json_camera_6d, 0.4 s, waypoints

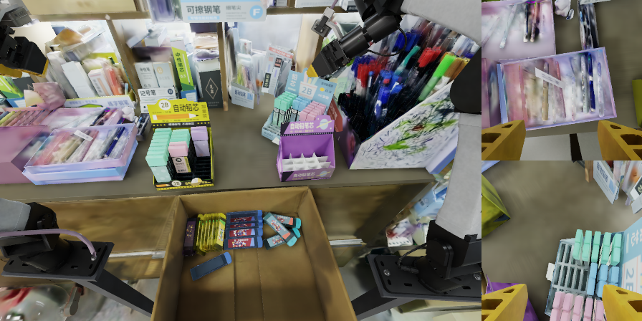R 201 -249 581, -68 31 66, 48 -50 72, 52. L -449 -188 446, 3 26 97, 100 3 -4, 51. Camera 492, -2 -69 -72
{"right": {"position": [0.201, -0.249, 0.581], "rotation": [-0.561, -0.806, -0.190, 0.476, -0.502, 0.722], "gripper": 0.052}, "left": {"position": [-0.449, -0.188, 0.446], "rotation": [0.034, -0.966, 0.255, 0.999, 0.026, -0.035], "gripper": 0.051}}

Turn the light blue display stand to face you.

{"right": {"position": [0.275, -0.258, 0.611], "rotation": [-0.442, -0.893, -0.079, 0.633, -0.374, 0.678], "gripper": 0.052}, "left": {"position": [-0.449, -0.188, 0.446], "rotation": [0.035, -0.966, 0.255, 0.999, 0.026, -0.036], "gripper": 0.052}}
